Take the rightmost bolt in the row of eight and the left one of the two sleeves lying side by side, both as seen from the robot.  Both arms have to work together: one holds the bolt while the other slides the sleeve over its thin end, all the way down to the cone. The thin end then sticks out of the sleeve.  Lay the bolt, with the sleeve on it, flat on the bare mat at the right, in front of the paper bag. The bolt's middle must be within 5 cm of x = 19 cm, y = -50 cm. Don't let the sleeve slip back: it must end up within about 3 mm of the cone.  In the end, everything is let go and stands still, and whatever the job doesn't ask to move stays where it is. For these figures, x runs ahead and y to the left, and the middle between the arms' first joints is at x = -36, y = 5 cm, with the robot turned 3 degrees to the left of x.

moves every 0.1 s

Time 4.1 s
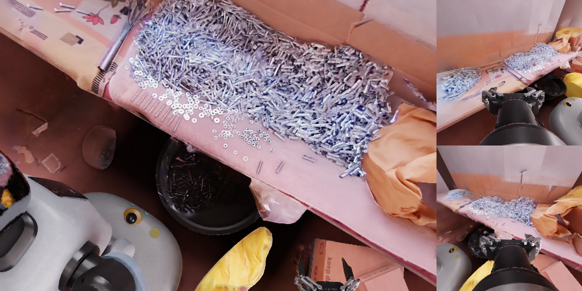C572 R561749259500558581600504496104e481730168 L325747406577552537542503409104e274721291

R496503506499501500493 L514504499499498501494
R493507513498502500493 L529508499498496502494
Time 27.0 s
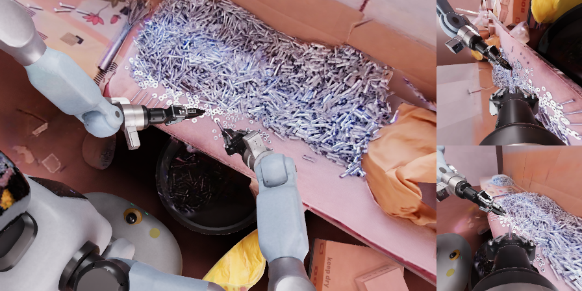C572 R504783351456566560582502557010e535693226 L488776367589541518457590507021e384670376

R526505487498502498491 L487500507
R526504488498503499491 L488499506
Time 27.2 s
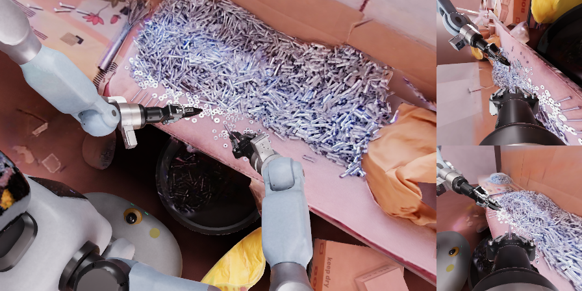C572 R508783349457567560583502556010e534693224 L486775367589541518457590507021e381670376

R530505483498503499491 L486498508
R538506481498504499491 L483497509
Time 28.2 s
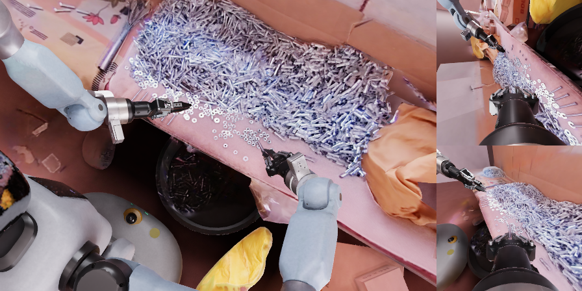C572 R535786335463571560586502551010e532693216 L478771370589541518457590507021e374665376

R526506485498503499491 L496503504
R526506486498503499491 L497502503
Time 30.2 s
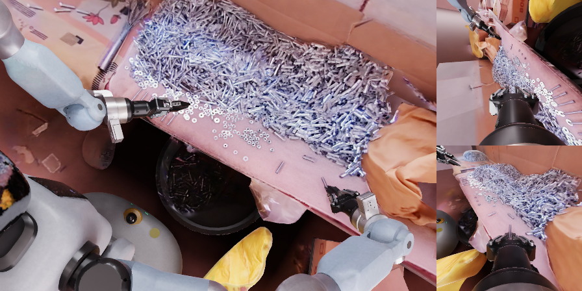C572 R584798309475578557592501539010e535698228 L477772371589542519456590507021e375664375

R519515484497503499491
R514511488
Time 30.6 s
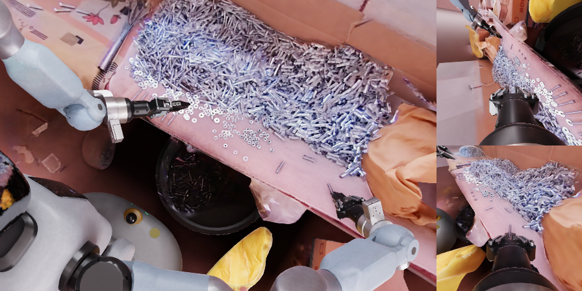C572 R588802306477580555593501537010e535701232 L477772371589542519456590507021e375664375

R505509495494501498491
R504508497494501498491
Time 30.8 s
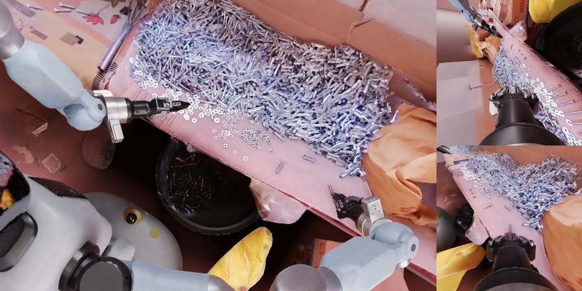C572 R589804305478582552593501537010e536701233 L477772371589542519456590507021e375664375

R503508496495500498491
R503507495496500498491
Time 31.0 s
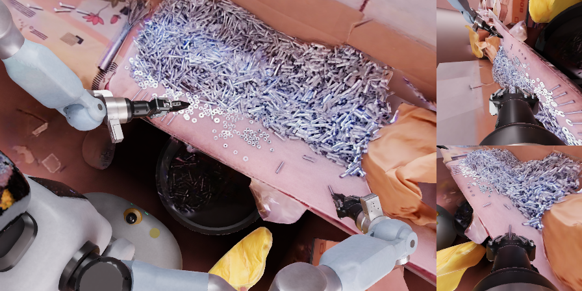C572 R590805305479584550593501537010e536700233 L477772371589542519456590507021e375664375

R503506496496501499491
R502506497496501499491e501496507
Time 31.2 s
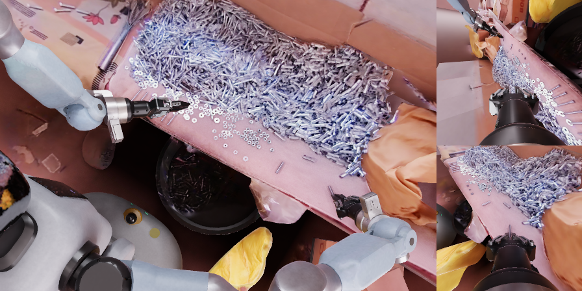C572 R590806305480585548593501537010e536700234 L477772371589542519456590507021e375664375

R501507497497500499491e501496508
R501506497
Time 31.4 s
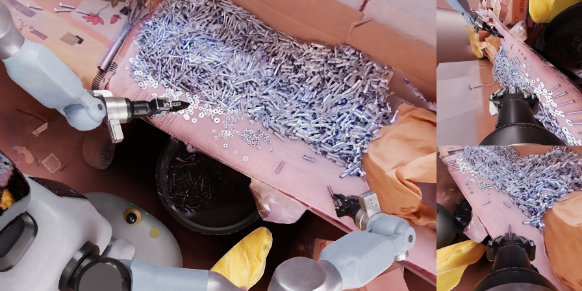C572 R590807305480586547593501537010e536699236 L477772371589542519456590507021e375664375

R502504496
R502502496
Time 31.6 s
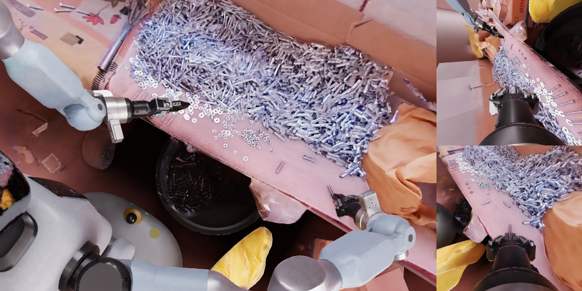C572 R590807305480586547593501537010e536699236 L477772371589542519456590507021e375664375

R501502496
R502502496
R502502496
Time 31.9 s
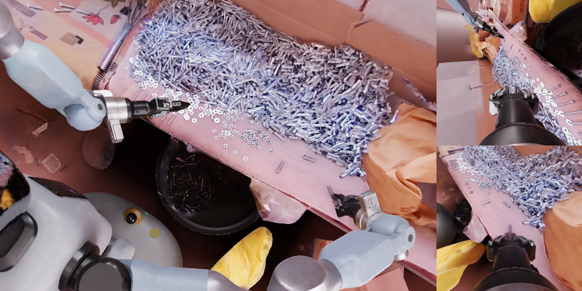C572 R590807305480586547593501537010e536699236 L477772371589542519456590507021e375664375

R502502496
R501502496
R501502496
R501503496
R502502496
R502502496
R501502496
R501502496
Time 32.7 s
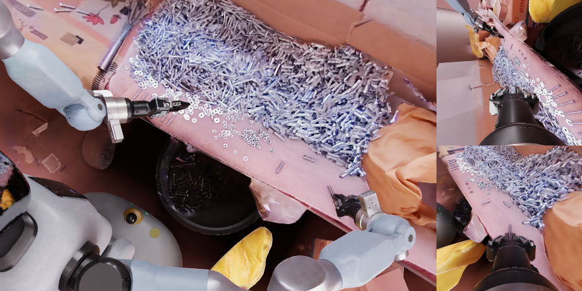C572 R590807305480586547593501537010e536699236 L477772371589542519456590507021e375664375

R501503496
R501502496
R502502496
R502502496499501500517
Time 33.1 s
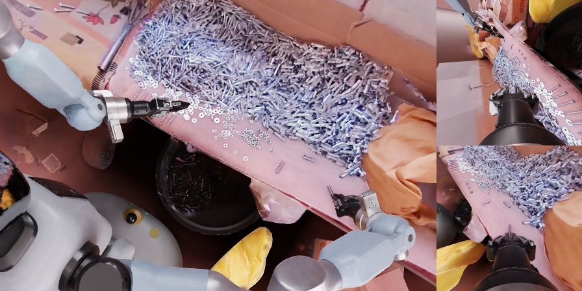C572 R590807305480586547593501537010e536699236 L477772371589542519456590507021e375664375

R502502496499501500517
R501502496499501500514
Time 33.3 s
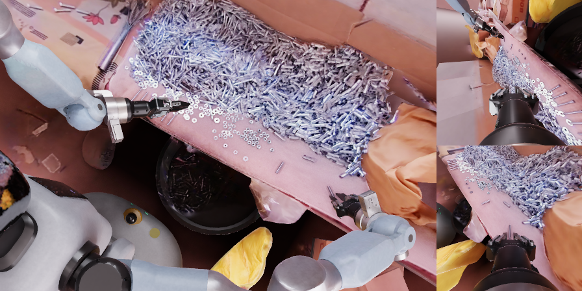C572 R590807305480586547593501537023e536699236 L477772371589542519456590507021e375664375

R501502496499501500505
R501502496
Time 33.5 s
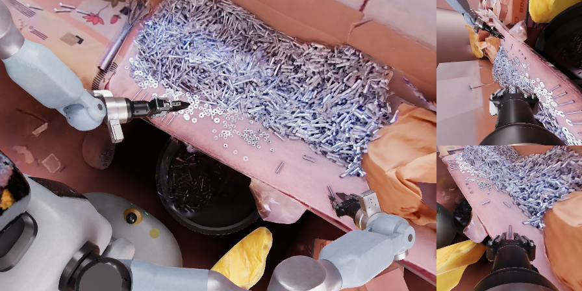C572 R590807305480586547593501537025e536699236 L477772371589542519456590507021e375664375

R502502496
R502502496
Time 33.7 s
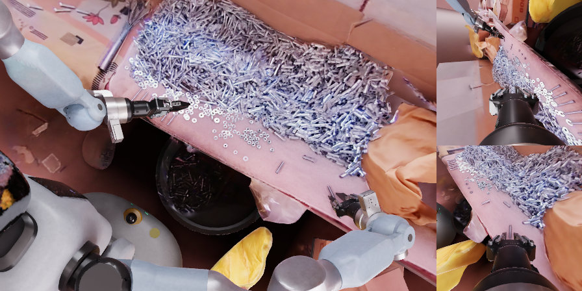C572 R590807305480586547593501537026e536699236 L477772371589542519456590507021e375664375

R504483491
R506464486
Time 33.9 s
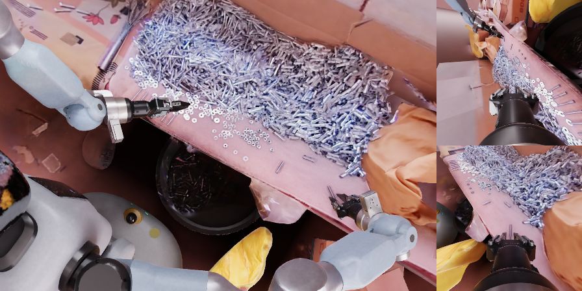C572 R590802303480587546593502537026e536697234 L477772371589542519456590507021e375664375

R510455481
R508458478
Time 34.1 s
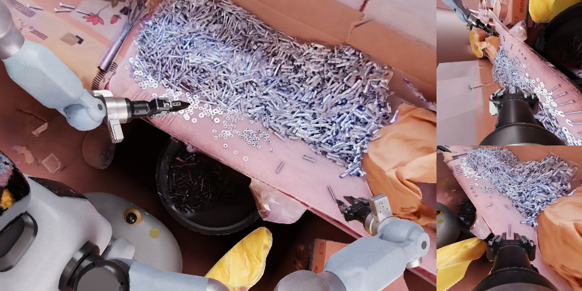C572 R592793299480586546593501537026e535693229 L477772371589542519456590507021e375664375

R506477485
R503493496
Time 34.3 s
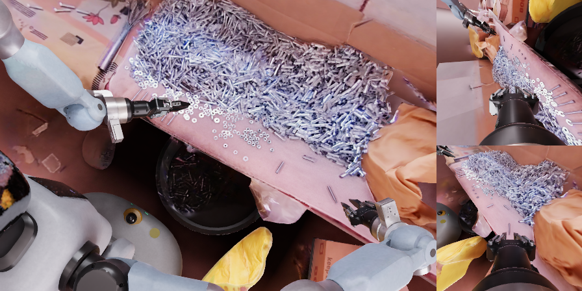C572 R594789297481586547593501536026e535692226 L477772371589542519456590507021e375664375

R499501499
R499502498
R499502498
R499502498
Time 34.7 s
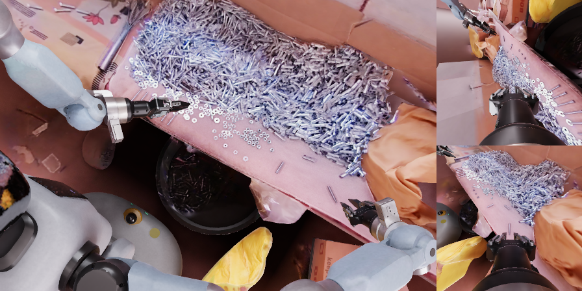C572 R593789297481586547593501537026e535692226 L477772371589542519456590507021e375664375

R500501498
R500501498
R501501497
R501501497
R500502497
R500502498
R500502498
R500502497
R500501498
R500502498
R501502497
R501502497
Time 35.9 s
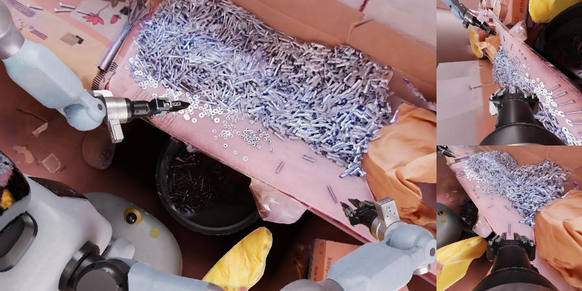C572 R593789297481586547593501537026e535692226 L477772371589542519456590507021e375664375

R500502497
R500502498
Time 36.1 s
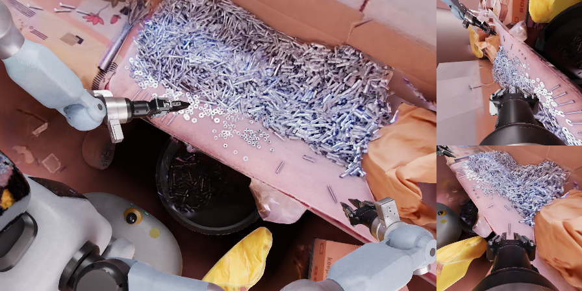C572 R593789297481586547593501537026e535692226 L477772371589542519456590507021e375664375

R500502498
R500501498
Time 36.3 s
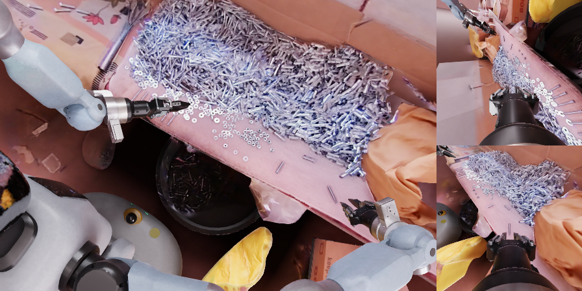C572 R593789297481586547593501537026e535692226 L477772371589542519456590507021e375664375

R500502498
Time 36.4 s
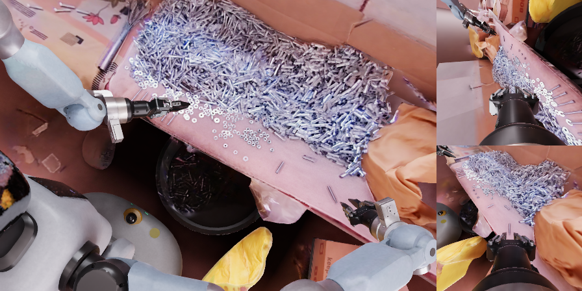C572 R593789297481586547593501537026e535692226 L477772371589542519456590507021e375664375

done
